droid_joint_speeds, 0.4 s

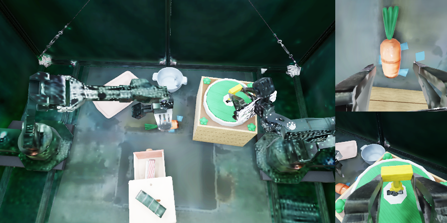R joints 4 -46 59 -74 59 94, 152 -239 262, 77 53 -35, 57 -82 1, 43. L joints 15 30 -10 0 69 -177, 117 -2 74, 1 1 -100, 99 17 1, 59. Camera -232 -27 927, 41 2 -91, 5 -100 1

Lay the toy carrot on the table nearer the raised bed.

[-0.01, 0.00, 0.00, 0.02, -0.02, 0.01, 1.00, 0.00, 0.00, 0.00, 0.00, 0.00, 0.00, 0.06]
